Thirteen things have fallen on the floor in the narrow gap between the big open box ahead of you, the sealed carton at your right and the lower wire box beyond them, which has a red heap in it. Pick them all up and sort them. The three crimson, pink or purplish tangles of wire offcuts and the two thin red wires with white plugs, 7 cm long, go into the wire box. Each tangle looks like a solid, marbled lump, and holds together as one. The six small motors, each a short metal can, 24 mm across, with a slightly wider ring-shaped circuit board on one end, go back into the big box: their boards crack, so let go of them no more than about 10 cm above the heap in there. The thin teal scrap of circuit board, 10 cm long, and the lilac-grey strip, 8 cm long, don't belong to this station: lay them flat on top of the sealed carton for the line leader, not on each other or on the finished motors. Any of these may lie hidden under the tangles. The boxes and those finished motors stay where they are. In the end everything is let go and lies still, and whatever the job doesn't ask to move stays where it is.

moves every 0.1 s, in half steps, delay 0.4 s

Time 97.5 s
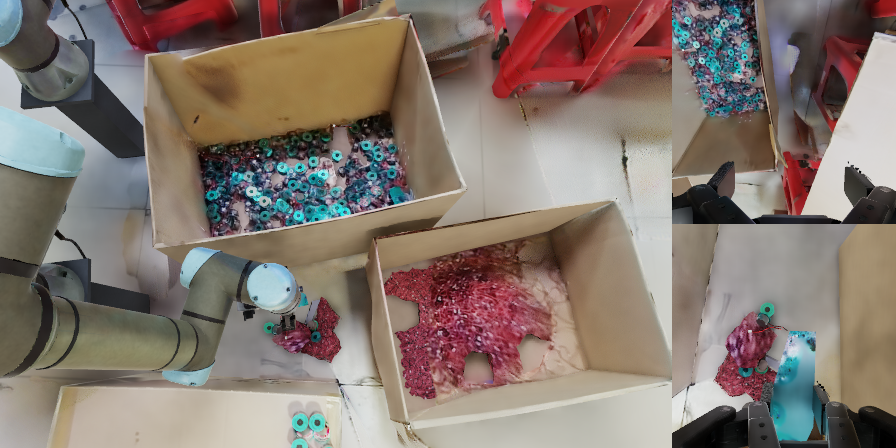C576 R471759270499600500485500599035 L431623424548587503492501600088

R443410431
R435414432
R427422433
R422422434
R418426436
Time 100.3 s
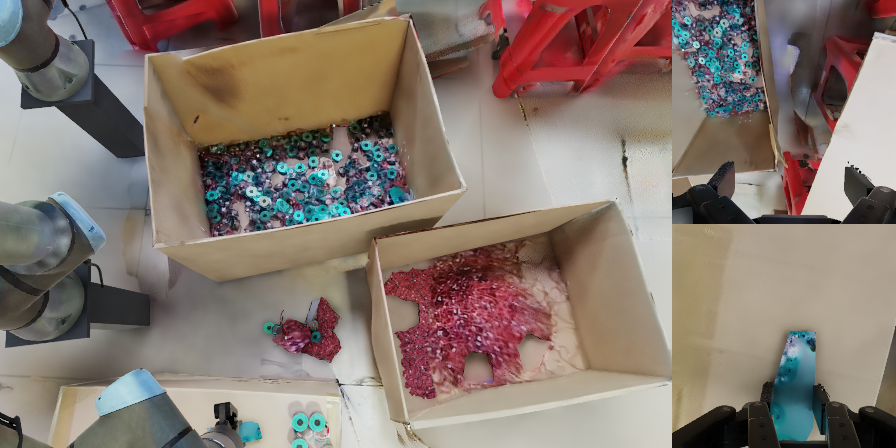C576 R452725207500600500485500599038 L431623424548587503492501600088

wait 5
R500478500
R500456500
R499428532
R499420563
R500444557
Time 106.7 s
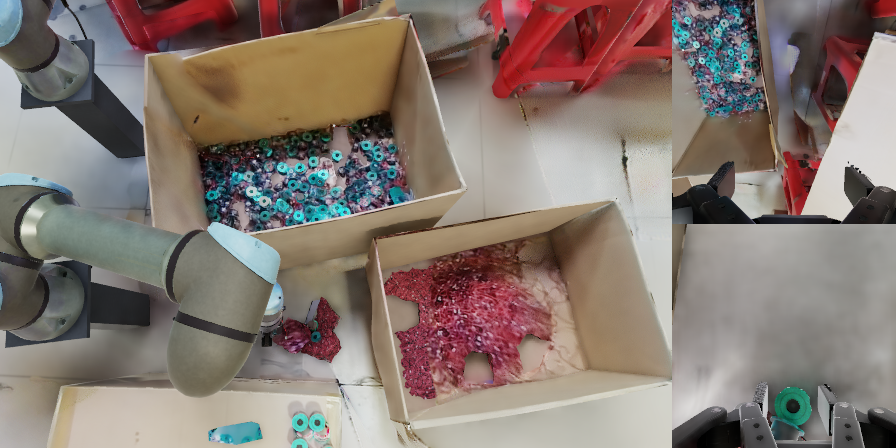C576 R449825256487597480494519598044 L431623424548587503492501600088

R498502500500500500471
hold
hold
hold
hold
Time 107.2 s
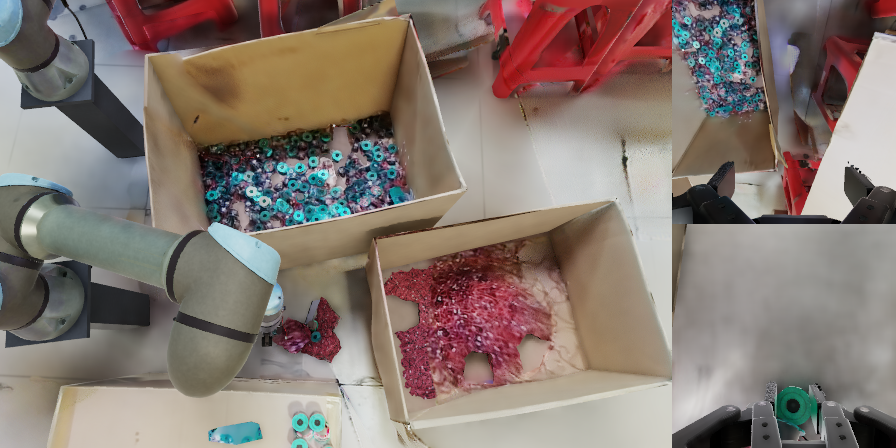C576 R450825256487597480494520598030 L431623424548587503492501600088

R492496503
R486492502
R488468502
R500446500
R506410499
R508392501
R512380502
R516384502
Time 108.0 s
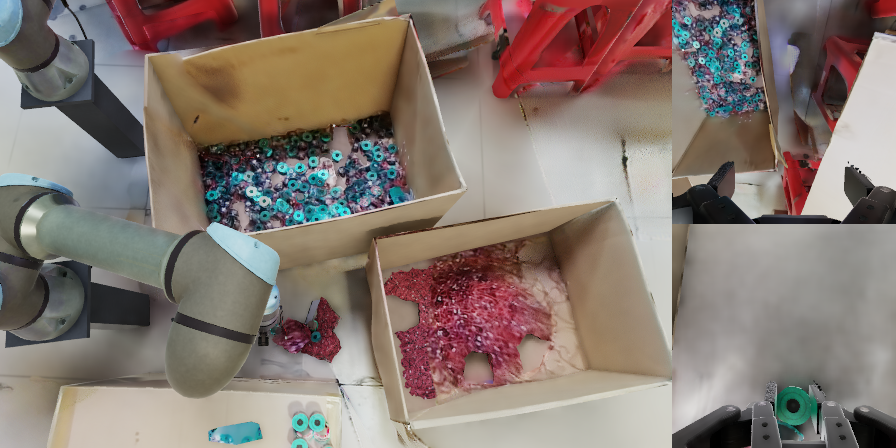C576 R447822257487597480494519598030 L431623424548587503492501600088

R518388503
R520390505
R523390505
R527390506
R531388508
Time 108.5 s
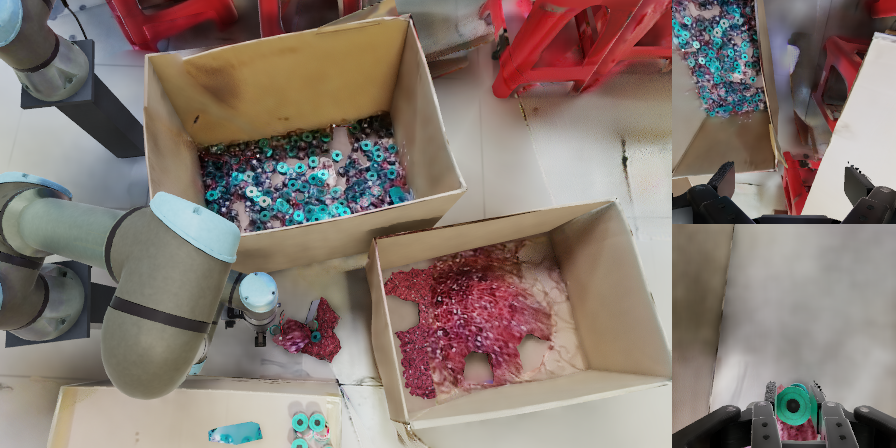C576 R450798257487597480494519598030 L431623424548587503492501600088

R535386513498500498490
R538384516497498495490
R542384518495498493490
R543384522497498493490
R544384529497500493490
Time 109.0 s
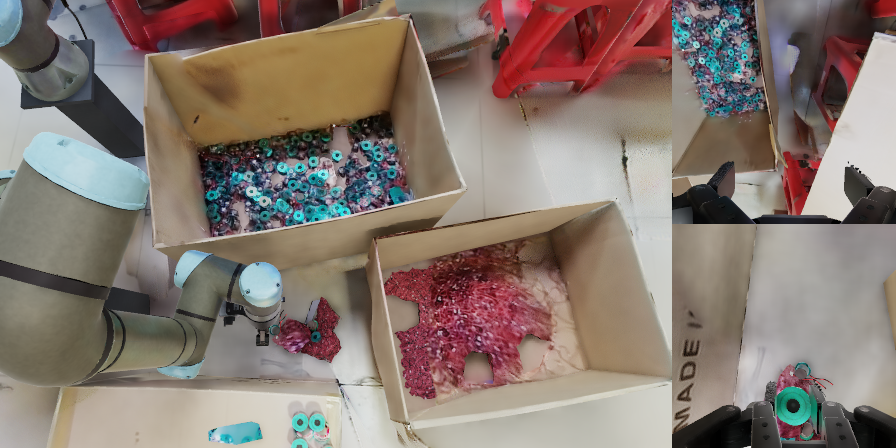C576 R455773258487597480494520598030 L431623424548587503492501600088

R545384537497500493490
R544384543495500493490
R541384550495498493490
R535386555495498493490
R527390566495498493490
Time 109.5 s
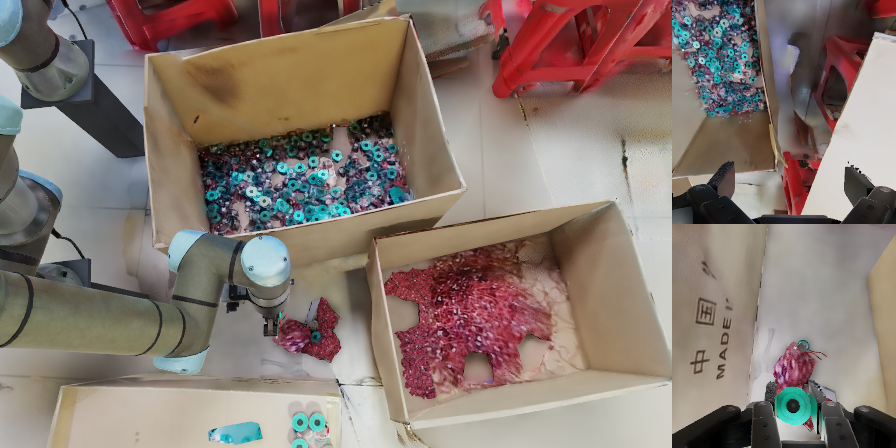C576 R464747263491597477494522597030 L431623424548587503492501600088

R520392574495500493490
R511396582495500493490
R504398585495500493490
R491404590497498493490
R485406591497498493490
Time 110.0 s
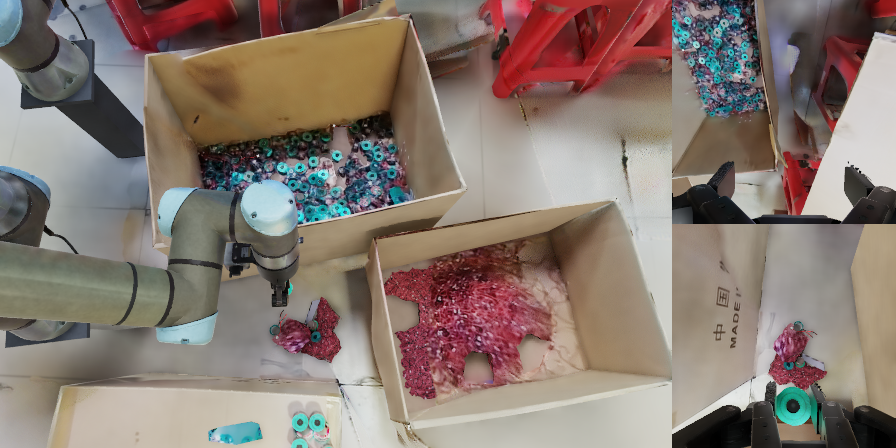C576 R472722275496596473495526596030 L431623424548587503492501600088

R475410593497498493490
R470412595495500493490
R462416596495500493490
R460420595497500493490
R454422595497498493490
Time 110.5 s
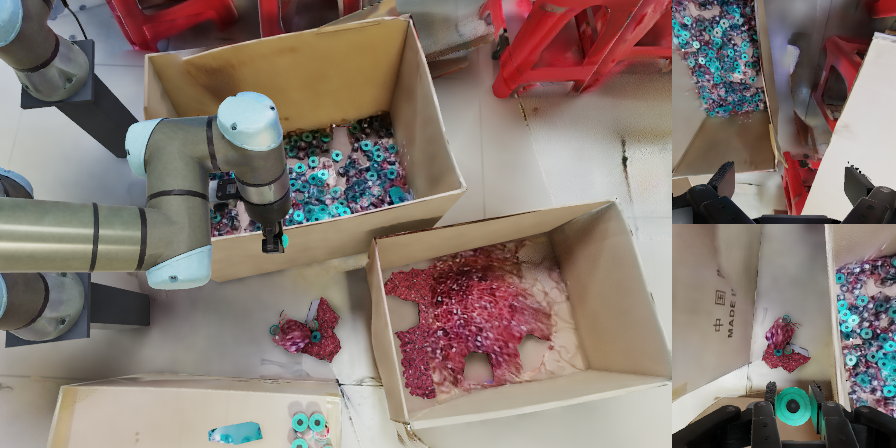C576 R471700295501595470495530595030 L431623424548587503492501600088

R450424594
R467450560
R486478526
hold
hold
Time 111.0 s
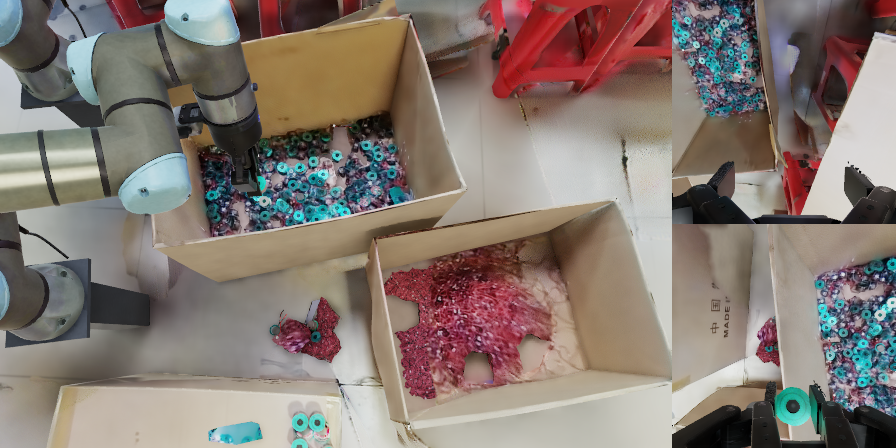C576 R462682316505594467496533594030 L431623424548587503492501600088

R505508505
R523534519
R547576539502500498490
R569622558504500499490
R579664572506500499490
R580702580508500499490
R569730584508500499490
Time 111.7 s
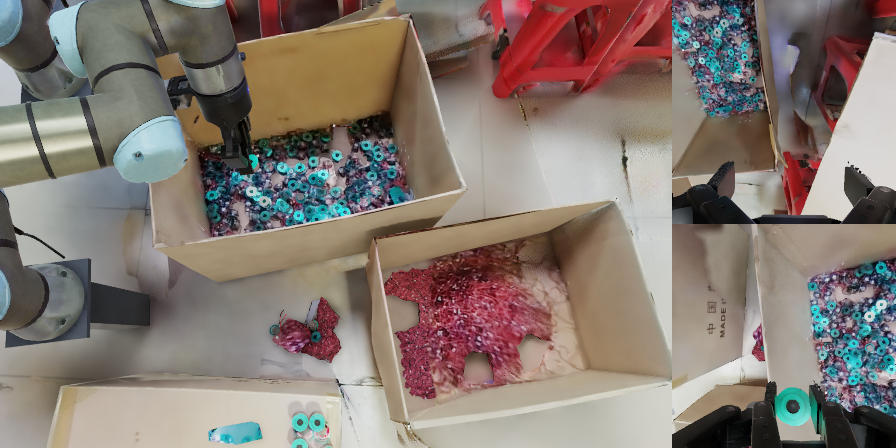C576 R462681324506594467496533594030 L431623424548587503492501600088

R551756582508500499490
R530770577508500499490
R505776565508500499490
R483768552508498501490
R462750537508498501490
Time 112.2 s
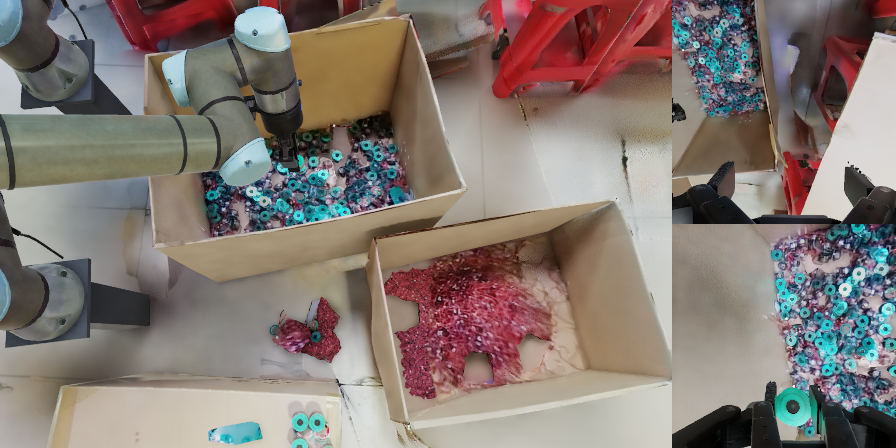C576 R479723340508596472497528596030 L431623424548587503492501600088

R450724525508498501490
R445686514506500501490
R451640507
R467584503502500500490
R484538502
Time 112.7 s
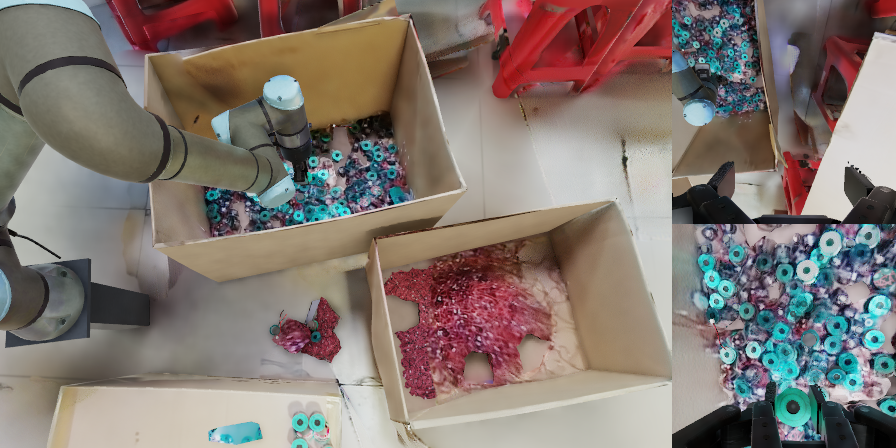C576 R477782353508597479496522598030 L431623424548587503492501600088

R496510501
hold
hold
hold
hold
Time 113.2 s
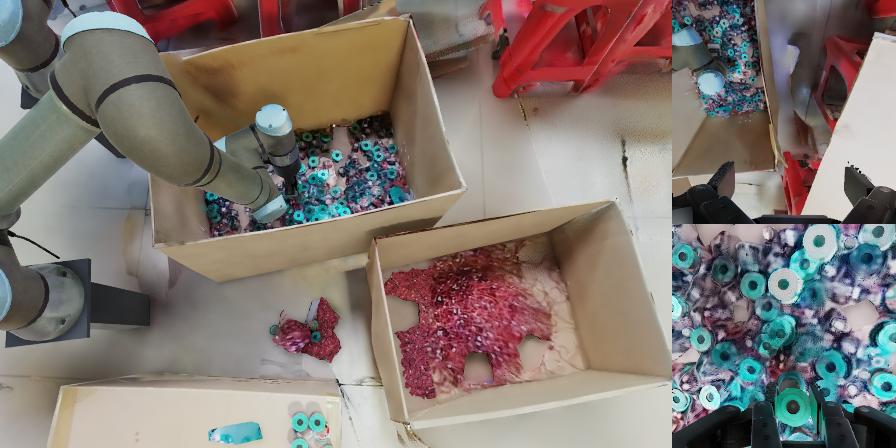C576 R470806354508598481496519598030 L431623424548587503492501600088

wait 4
R500500500500500500515
R500500500500500500515
R500500500500500500515
R500500500500500500508
hold
hold
hold
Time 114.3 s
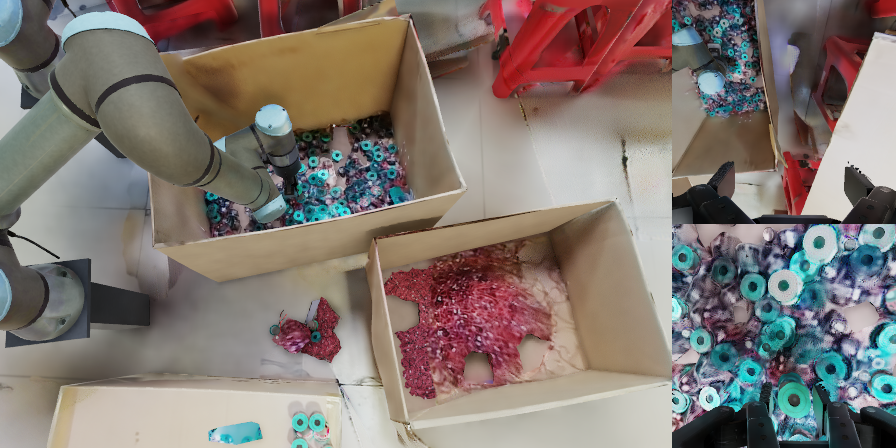C576 R470806354508598481496519598041 L431623424548587503492501600088

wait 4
R500476500
R500450500
R500404500500500500491
R500380498500500498491
R501362496500500498492
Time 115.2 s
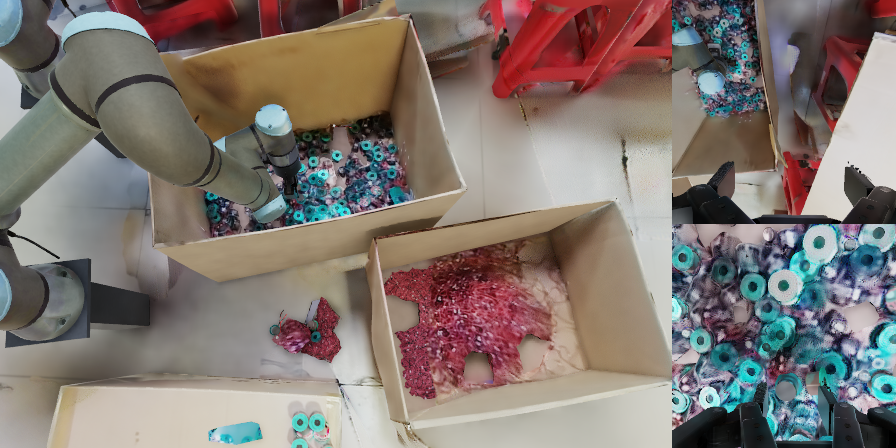C576 R470806354508598481496519598045 L431623424548587503492501600088

R501364494
R502366488
R503366482
R504366474502502500500
R504366472504504499500
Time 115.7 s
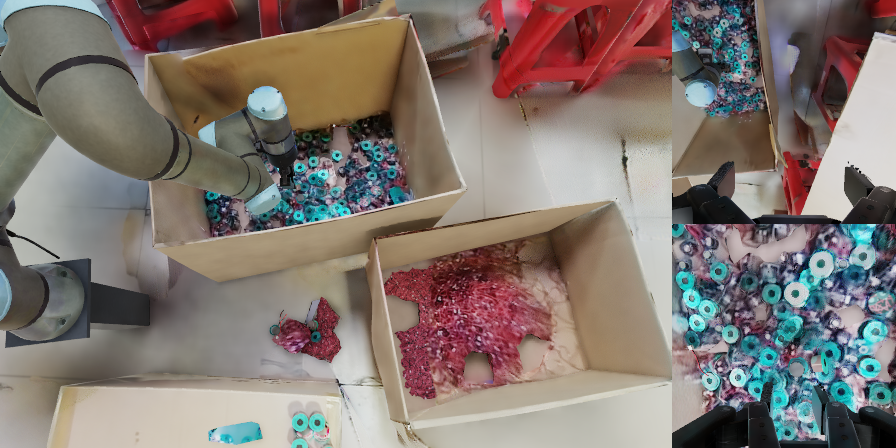C576 R469783354508598481496519598035 L431623424548587503492501600088

R505370462508508499500
R506372456508508497500
R508378445508510497500
R508380441508512497500
R512386431510514499500
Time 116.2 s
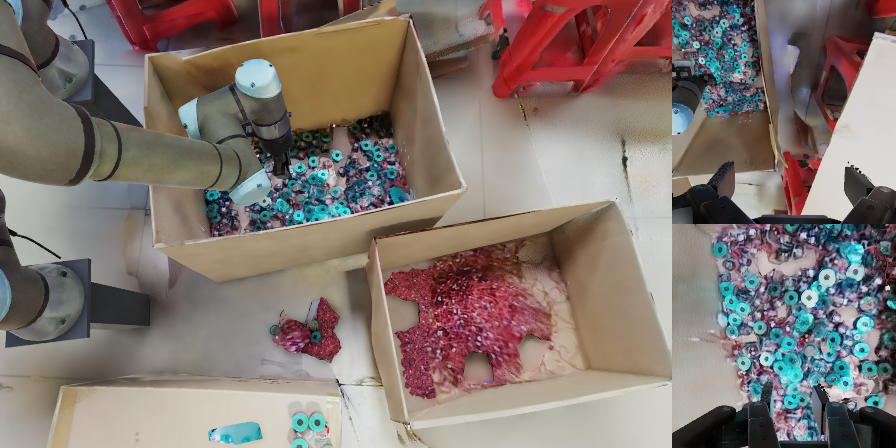C576 R469754349508598482497518598035 L431623424548587503492501600088

R515388425510512499500
R518394418510512497500
R518398414508512497500
R519404408508514497500
R521406406508512499500
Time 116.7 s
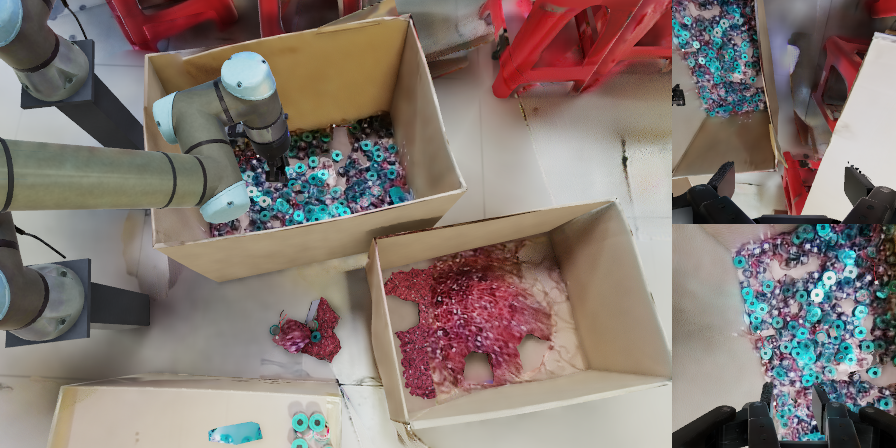C576 R471727336507599489506511599035 L431623424548587503492501600088

R524410402508512499500
R526414401508512499500
R525418394508512499500
R527420393508510499500
R518448430504506499500
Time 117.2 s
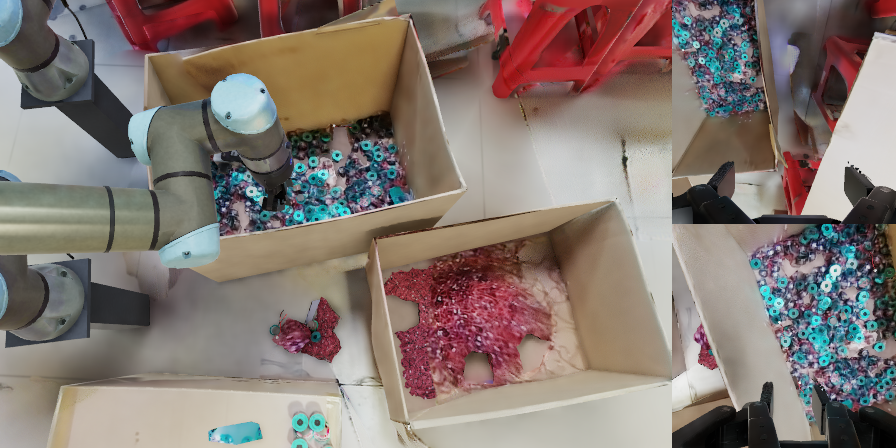C576 R475705316508600495516504599035 L431623424548587503492501600088

R508476471
hold
hold
hold
hold
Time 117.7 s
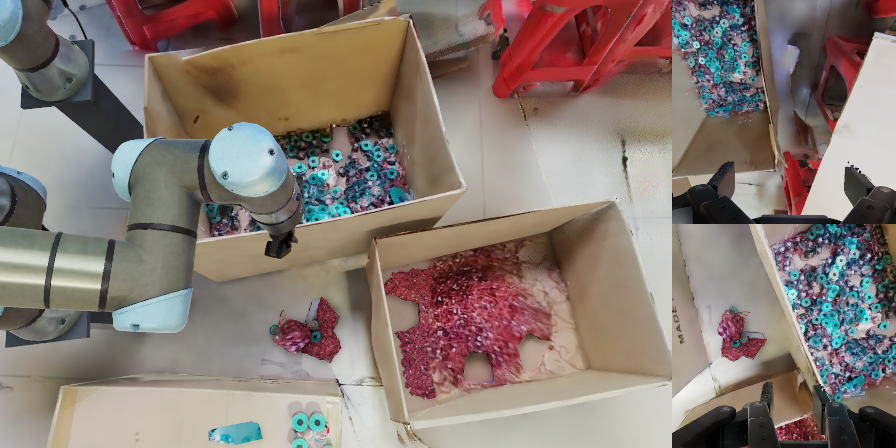C576 R480690296508600500523498597035 L431623424548587503492501600088

R505508497
R516534486498500502500
R530576472495500503500
R541620455493502505500
R544656444491502507500
R540688431491504509500
R525712425488504510500
R505730420488504510500
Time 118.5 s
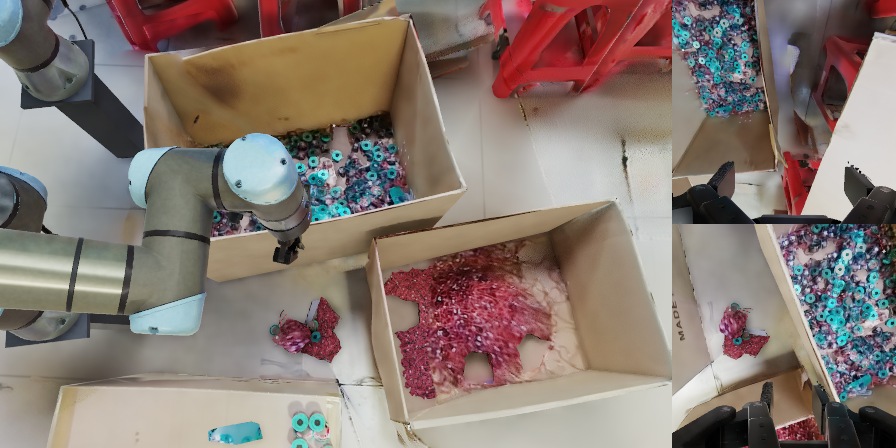C576 R484697294507600498523500597035 L431623424548587503492501600088

R481740419488502510500
R457742419488502510500
R432734426488504512500
R412718435488504512500
R399698445490504513500
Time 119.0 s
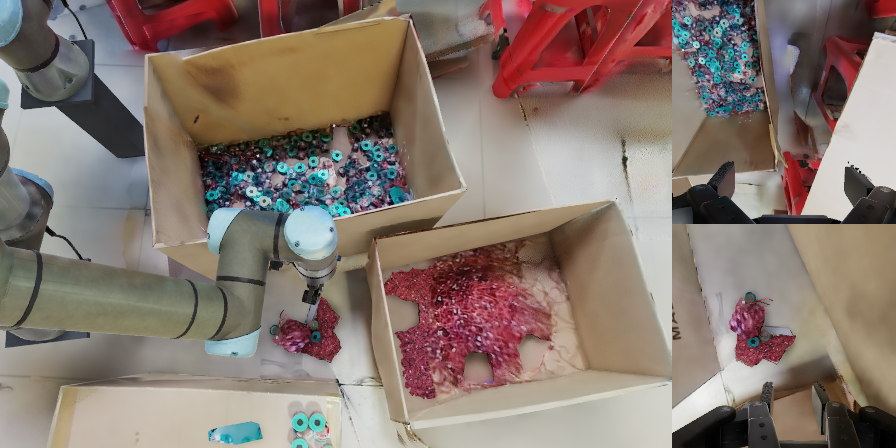C576 R490742278501599489526510596035 L431623424548587503492501600088

R391674454490502511500
R394644465492502511500
R403612474493502509500
R424582483495502507500
R451550491
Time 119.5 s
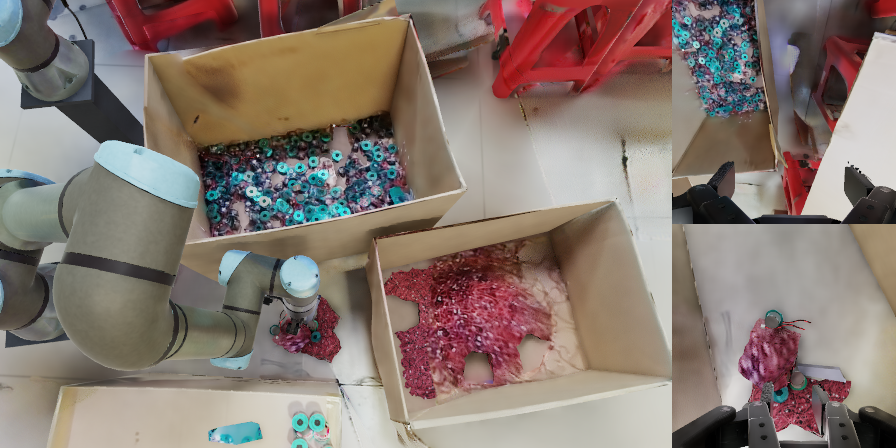C576 R473792263492598481527521594035 L431623424548587503492501600088

R476522497
R492506499
hold
hold
hold
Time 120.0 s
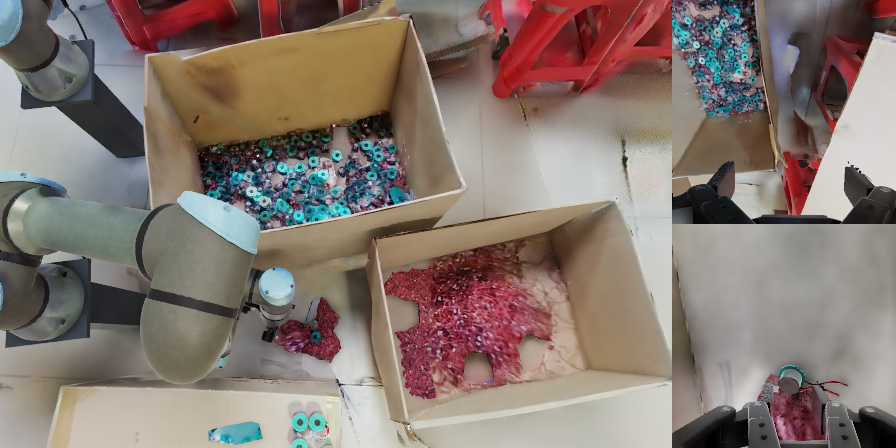C576 R456812258486596477527526593035 L431623424548587503492501600088

R499514496
R499524494
R499526492
R499524494
R497526493
R495532493
R495534491
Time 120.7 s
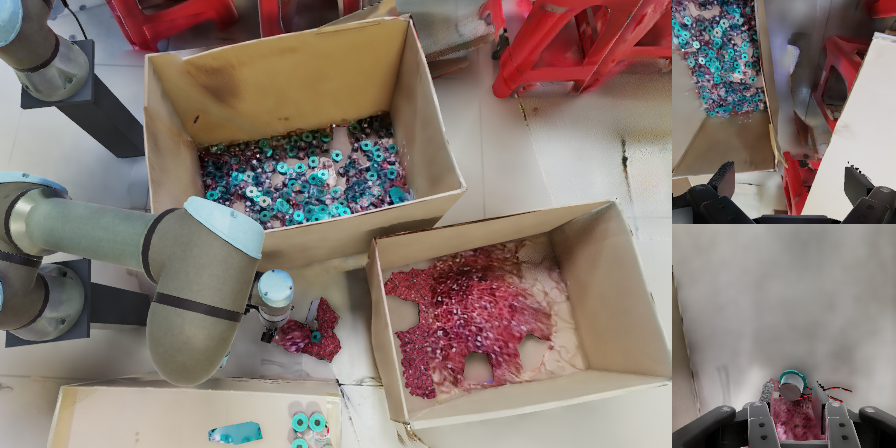C576 R455815257486596477527526593035 L431623424548587503492501600088

R497528493
R497520493
R499512496
R498508498
R500504500500500500465
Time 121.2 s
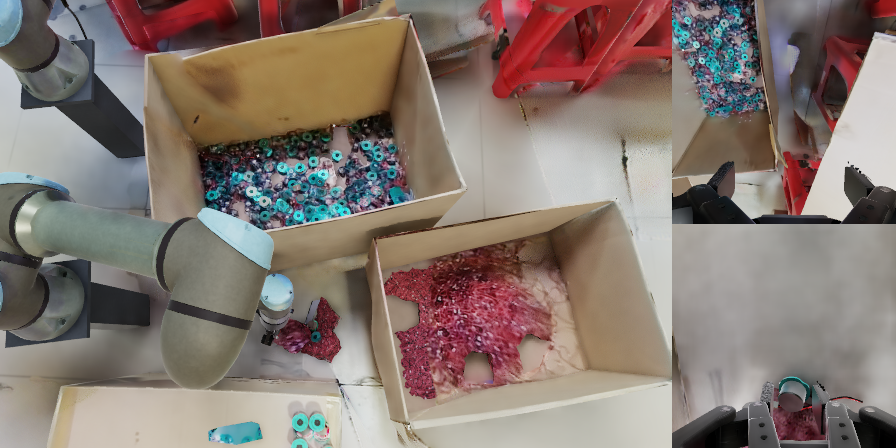C576 R455821256486596477527526593035 L431623424548587503492501600088

R498502500500500500465
R500502500500500500467
R500502500500500500476
R500500500500500500476
R498500500500500500476
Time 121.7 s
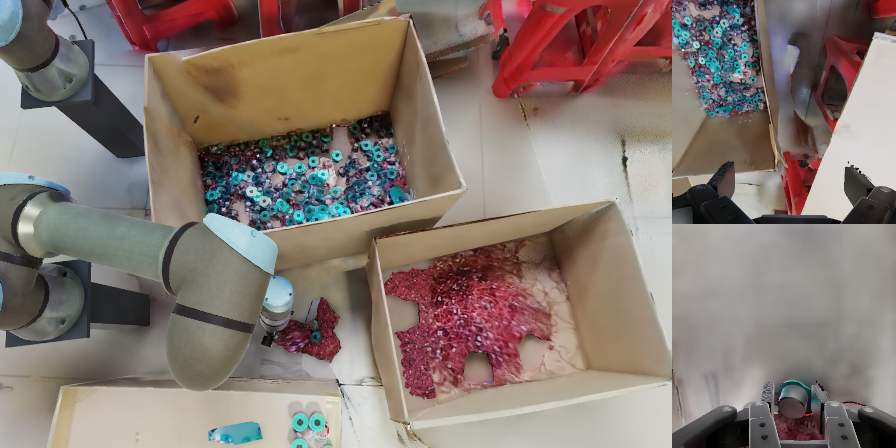C576 R455823255486596477527526593029 L431623424548587503492501600088

hold
hold
hold
hold
R498492502
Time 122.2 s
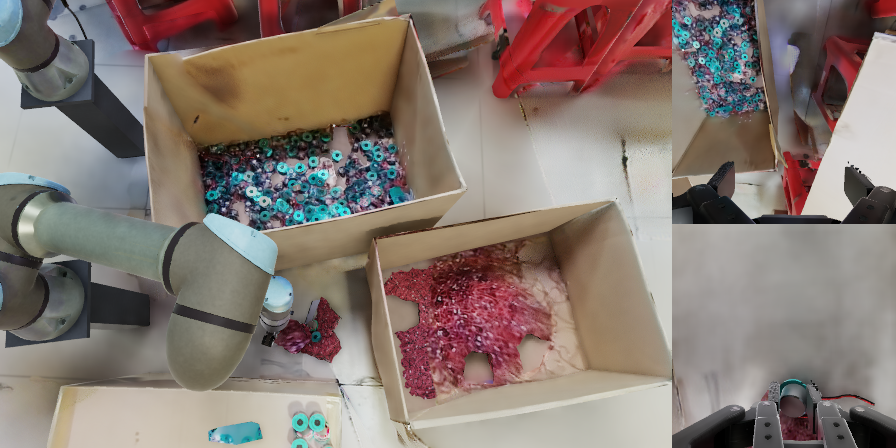C576 R454824255486596477527526593025 L431623424548587503492501600088

R495484503
R500460502
R504442501
R508410501
R510394501
R514382504
R516384504
R520386505
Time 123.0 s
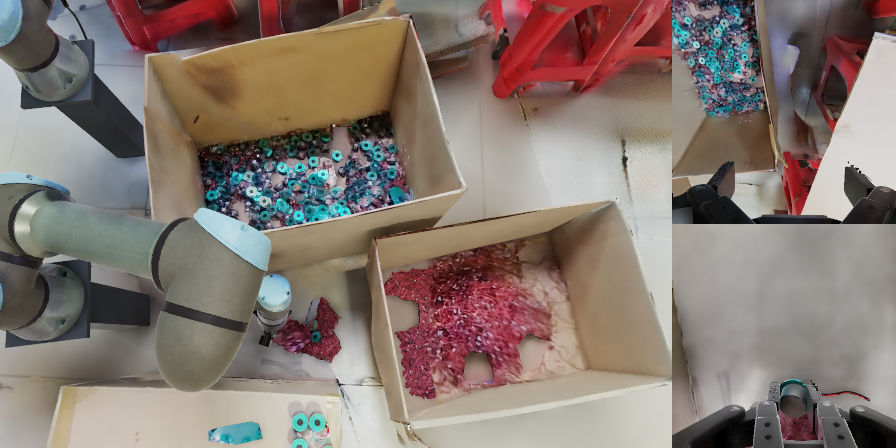C576 R454816255486596477527526593025 L431623424548587503492501600088

R522386505
R525386508
R527386510
R533384513498498498490
R536380517499498496490
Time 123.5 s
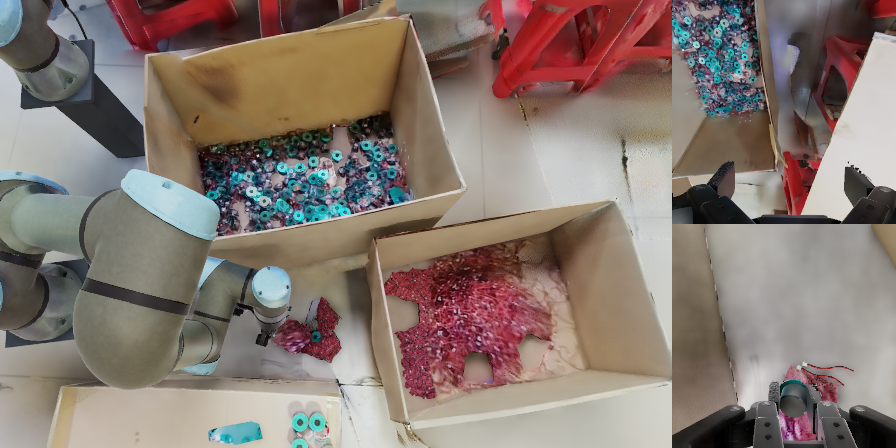C576 R456791256486596477527526593025 L431623424548587503492501600088

R541378522497498493490
R543380524497500493490
R544382530495500493490
R546382535495500493490
R544384543495498493490
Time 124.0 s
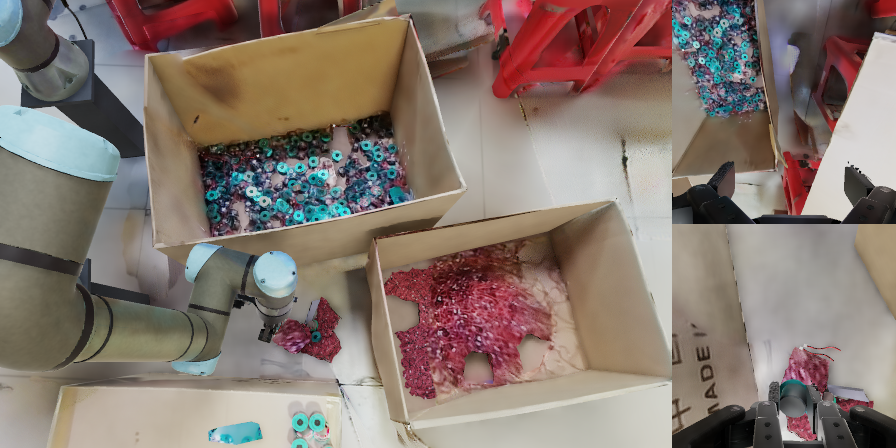C576 R463765259487596476526527593025 L431623424548587503492501600088

R542386548497498493490
R536390558497500493490
R535392564495500493490
R528396571495500493490
R524396574495498493490
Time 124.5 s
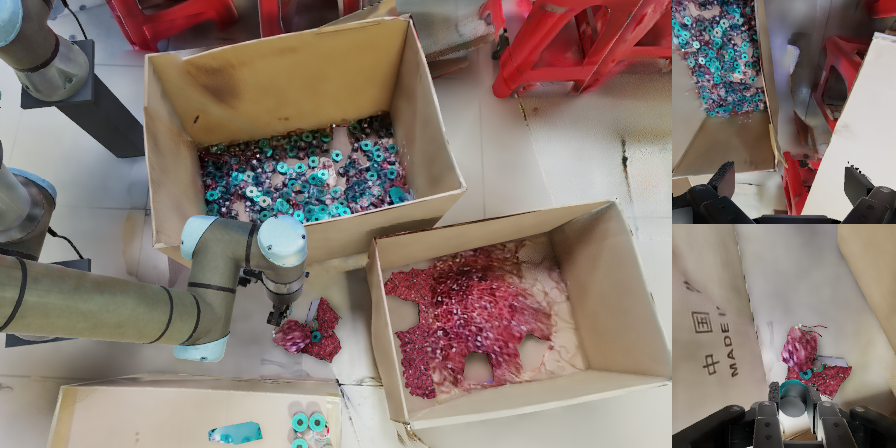C576 R472739266492596473527529592025 L431623424548587503492501600088

R515400581495498491490
R510404586495498493490
R501408591495500493490
R497410592497500493490
R489414595497500493490
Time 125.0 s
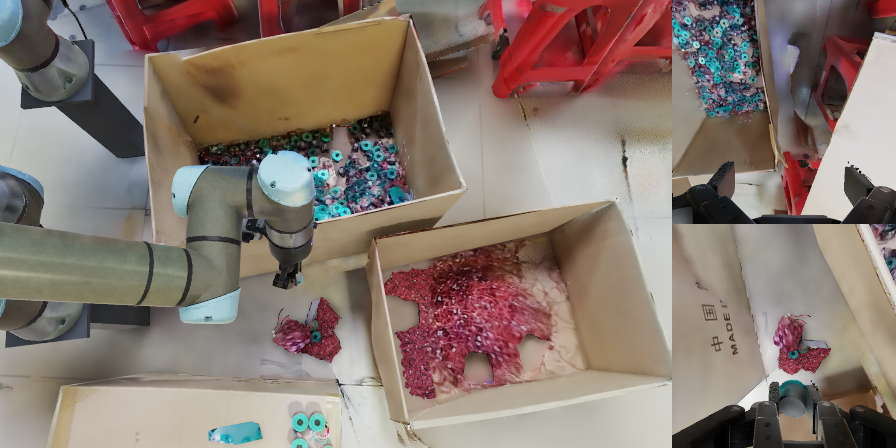C576 R478716281496595470528530591025 L431623424548587503492501600088

R484416597497498493490
R478418598495498493490
R474418597497498493490
R468422598497500493490
R464424596497500493490
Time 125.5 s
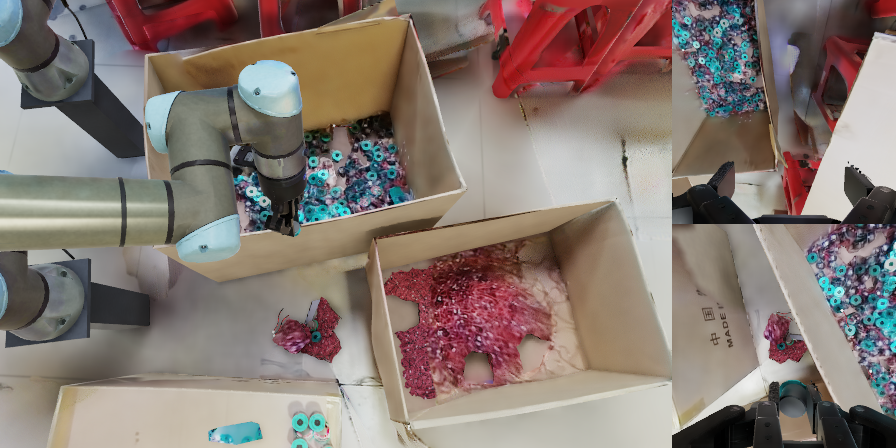C576 R478697302501594466528532590025 L431623424548587503492501600088

R477452563
R490476527
hold
hold
hold
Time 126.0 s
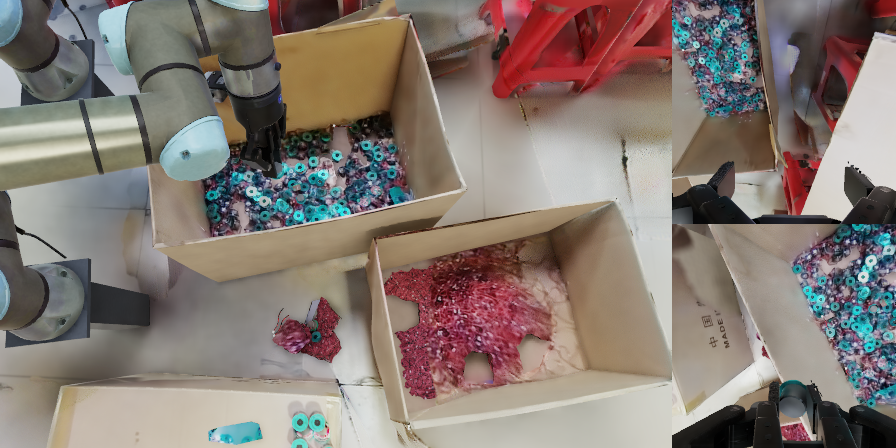C576 R471680323505593464529534590025 L431623424548587503492501600088

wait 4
R507508505
R526532518502500500490
R553572538504500501490
R577618557506500501490
R589658571508500499490
R594694580510500499490
R589726583510498499490
R577750582510498499490
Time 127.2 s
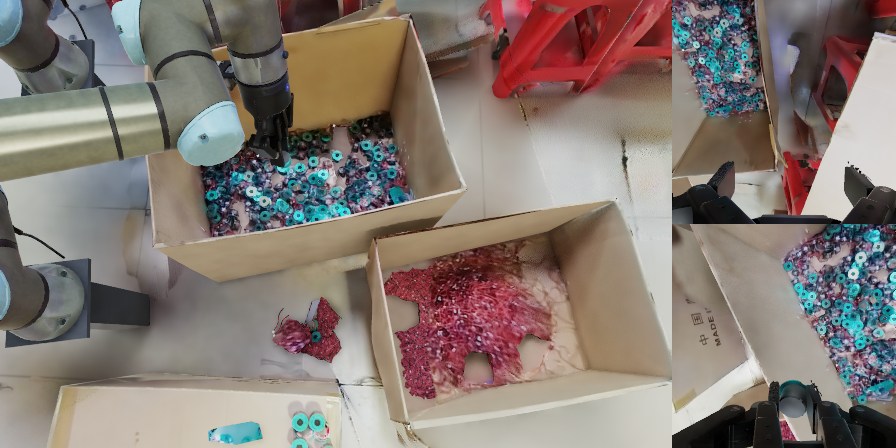C576 R477686329506593465529532590025 L431623424548587503492501600088

R558768577510498499490
R537778570510500499490
R514774559510500499490
R494758546510500499490
R479730533508500501490
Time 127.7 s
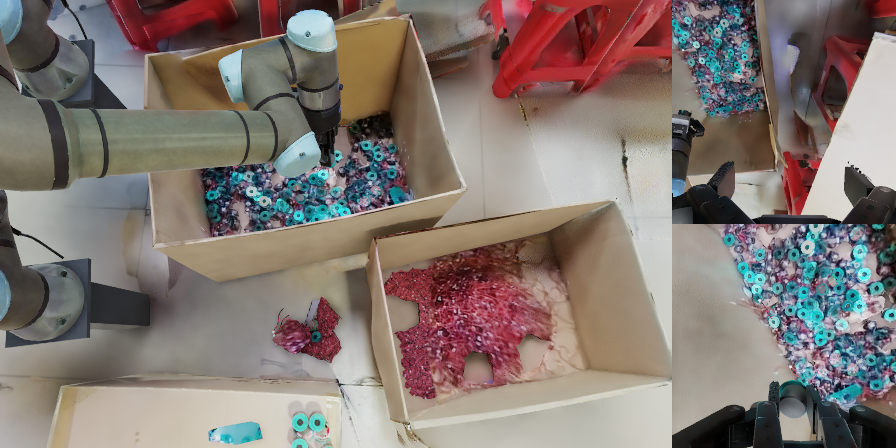C576 R496733347507596472529525592025 L431623424548587503492501600088

R472694524506500501490
R472648514506500501490
R477592507
R488544502
R496514501
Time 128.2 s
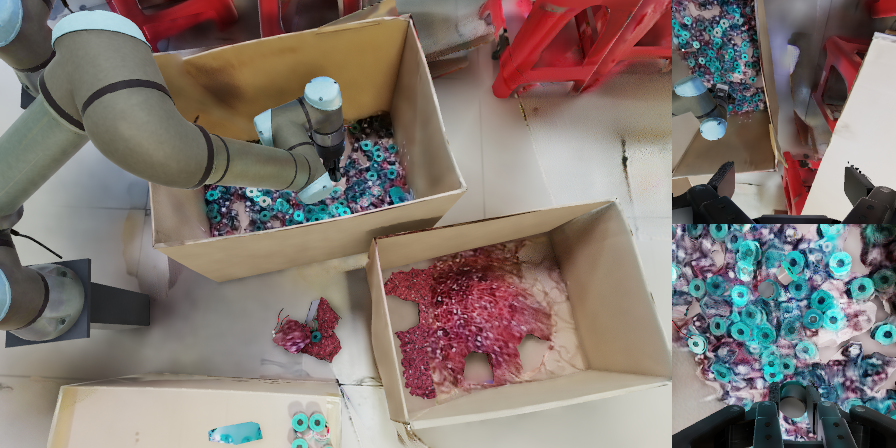C576 R498790358508598479529518594025 L431623424548587503492501600088

R498504500
R498504500
R496504499
R498504500
hold
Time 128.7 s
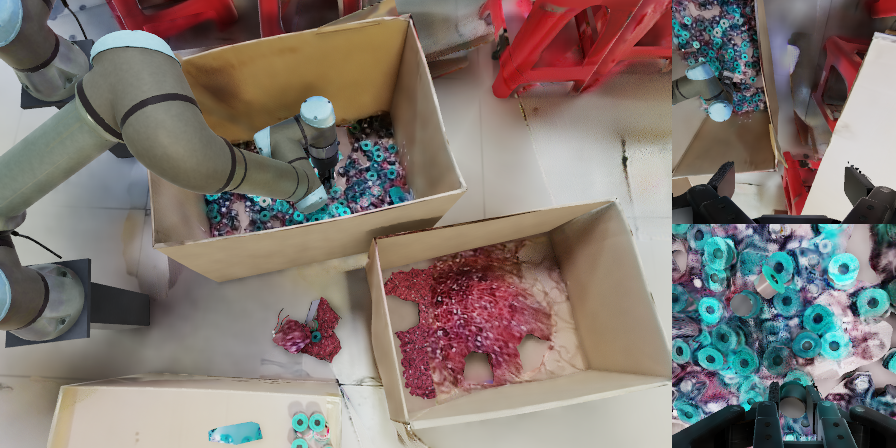C576 R495806359508598482529515594025 L431623424548587503492501600088

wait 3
R500500500500500500521
R500500500500500500521
R500500500500500500521
R500500500500500500511
hold
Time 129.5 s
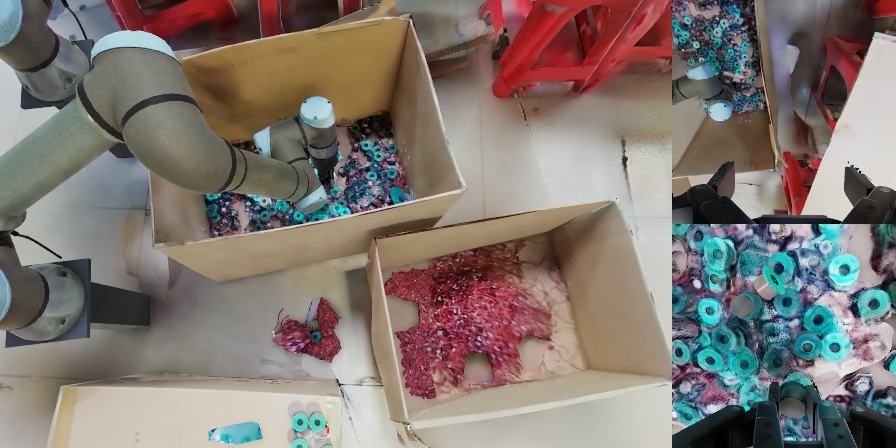C576 R495806359508598482529515594025 L431623424548587503492501600088

hold
hold
hold
hold
hold
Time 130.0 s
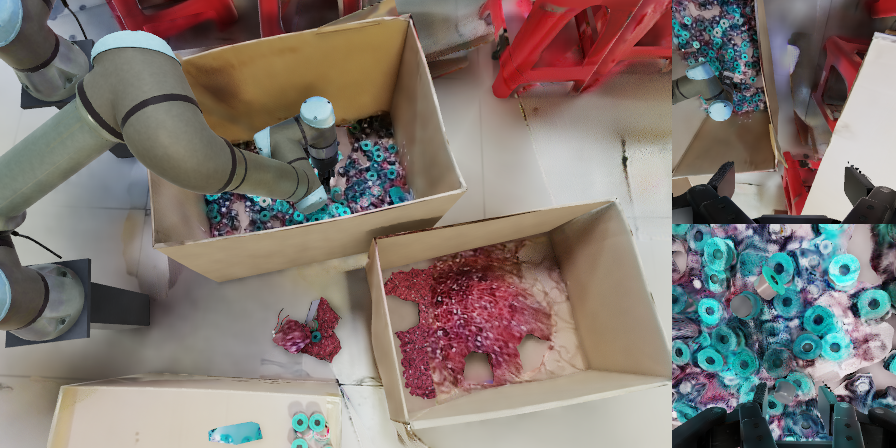C576 R495806359508598482529515594045 L431623424548587503492501600088

hold
R500474500
R500450500
R500406498500500500472
R500382498500500500472
R499364494500496500474
R499364492500494500491
R500366486500490500500
R501366482500490500500
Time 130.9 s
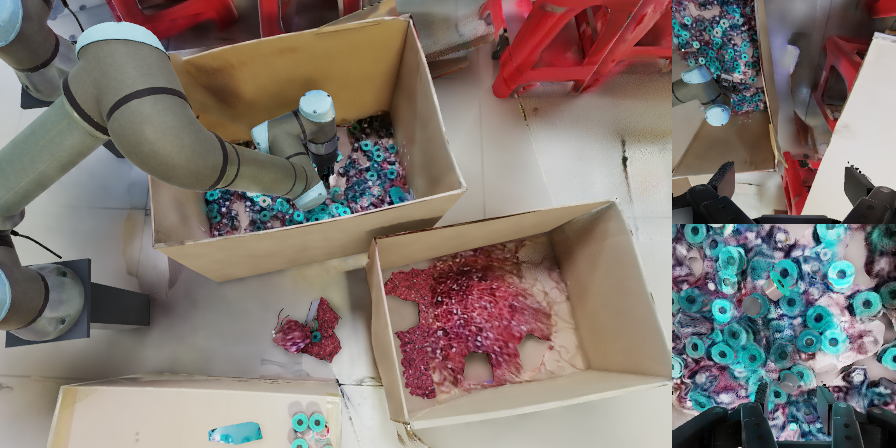C576 R494796359507598481529516594035 L431623424548587503492501600088

R499368476502488500500
R500368472504486501500
R499370464506486499500
R500372458506484499500
R499378447506486499500
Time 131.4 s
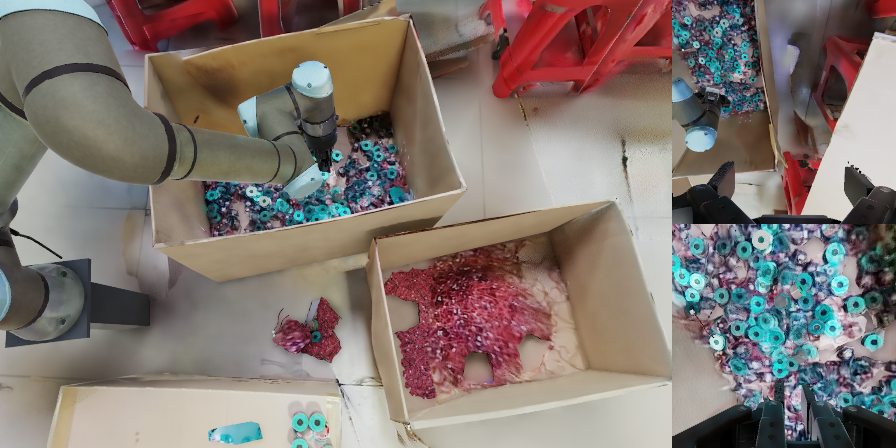C576 R494766357508598482523516596017 L431623424548587503492501600088

R500380439506484499500
R500386429507484497500
R501390423507484497500
R502398415507484497500
R504400412506484499500
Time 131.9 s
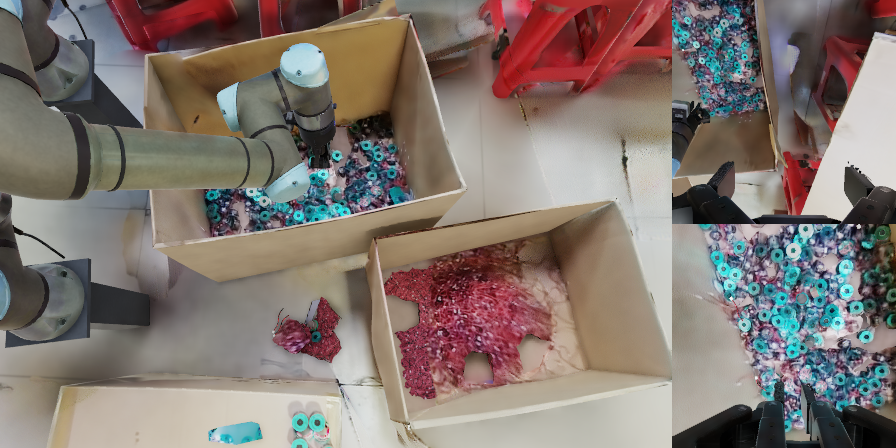C576 R493738348510599487512512599017 L431623424548587503492501600088

R505406406507484497500
R508410402507486497500
R509414396507486497500
R509416396505488497500
R509420394505488497500
